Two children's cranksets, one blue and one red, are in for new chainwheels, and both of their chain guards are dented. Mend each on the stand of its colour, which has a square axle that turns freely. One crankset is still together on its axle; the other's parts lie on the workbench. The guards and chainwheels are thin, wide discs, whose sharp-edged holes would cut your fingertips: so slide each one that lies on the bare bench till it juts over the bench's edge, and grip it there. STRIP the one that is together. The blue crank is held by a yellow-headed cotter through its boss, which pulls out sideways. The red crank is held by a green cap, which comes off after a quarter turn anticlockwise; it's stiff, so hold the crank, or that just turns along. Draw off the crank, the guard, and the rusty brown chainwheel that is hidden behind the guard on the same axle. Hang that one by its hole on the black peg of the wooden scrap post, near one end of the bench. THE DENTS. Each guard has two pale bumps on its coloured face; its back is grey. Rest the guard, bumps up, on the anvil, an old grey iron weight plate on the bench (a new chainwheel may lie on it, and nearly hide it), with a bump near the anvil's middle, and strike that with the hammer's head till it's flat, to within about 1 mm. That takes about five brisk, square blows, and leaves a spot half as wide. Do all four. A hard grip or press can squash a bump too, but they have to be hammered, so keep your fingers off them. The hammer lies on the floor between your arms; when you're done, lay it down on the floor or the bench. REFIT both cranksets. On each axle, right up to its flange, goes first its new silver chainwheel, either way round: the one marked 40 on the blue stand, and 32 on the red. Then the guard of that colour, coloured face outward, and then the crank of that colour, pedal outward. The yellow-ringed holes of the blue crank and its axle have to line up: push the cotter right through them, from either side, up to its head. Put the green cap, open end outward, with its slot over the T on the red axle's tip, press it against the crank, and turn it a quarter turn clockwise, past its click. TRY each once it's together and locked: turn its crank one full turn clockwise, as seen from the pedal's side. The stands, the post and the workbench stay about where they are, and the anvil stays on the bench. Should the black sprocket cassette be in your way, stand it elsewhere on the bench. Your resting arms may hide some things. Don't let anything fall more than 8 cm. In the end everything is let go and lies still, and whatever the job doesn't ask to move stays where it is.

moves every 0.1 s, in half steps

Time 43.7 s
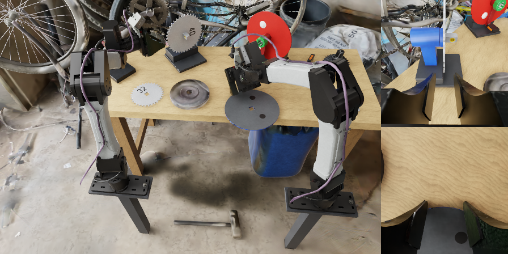C552 R534702450472572564592500540061 L462669484587501549549502413031

R500496503
R499496504
R499496504
R499496504
R498496506
R499498504
R498496506
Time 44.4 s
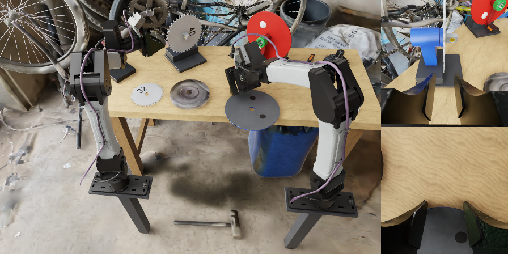C552 R534702449473572563592499540061 L462669484587501549549502413031

R499476509 L497504473505496503513
R498454513 L496508446509492509513
R496438517 L509516401519486518508
R495432518 L521496373535482527500
R497456510 L551482362549482535500
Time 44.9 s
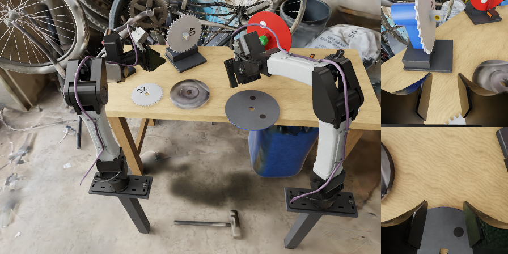C552 R533693452473571564592499540061 L463676469583508555554507416043

R499480504 L573484366554480541500
L581502376555476544500
L574516385552472544500
R500496507 L565518391552466544500
R499494509 L557516398553462543500
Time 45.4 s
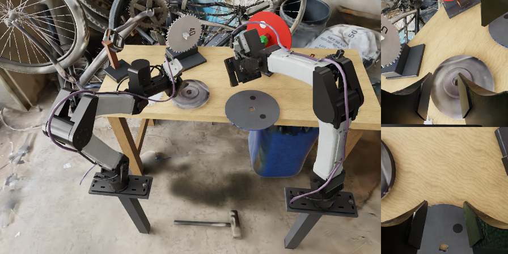C552 R533692451473573563592499540061 L487681439579514559549544424043

R496494509 L552510399553460543500
R494494508 L545500405556456539500
R494494508 L539498410557454538500
R494494508 L536502415558452536500
R494494508 L532522417555450536500
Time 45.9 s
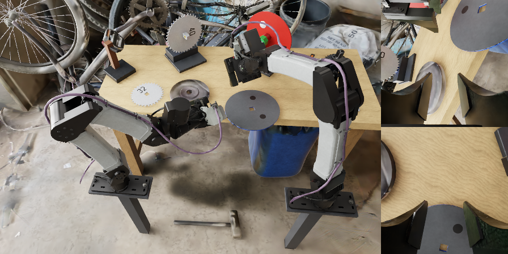C552 R533692451473573563592499540061 L506692412569520569531578445043

R495494507 L533522418556450532500
R497496505 L545506419556452525500
L555496419554454516500
L561498431550458516500
L563508442546460518500
